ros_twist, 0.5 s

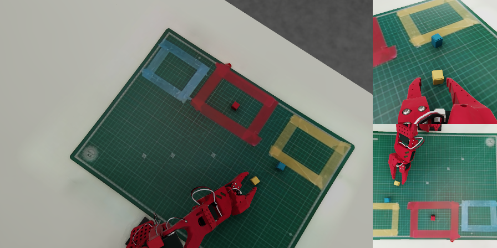R 243 -110 35, 73 -36 -58, -44 -90 0, 33. Camera 158 17 764, 15 11 -98, 59 -81 0

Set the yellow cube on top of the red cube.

twist: {linear: {x: 0.015, y: -0.008, z: -0.024}, angular: {x: 0.00, y: 0.00, z: 0.00}}
gripper: {position: 0.034}
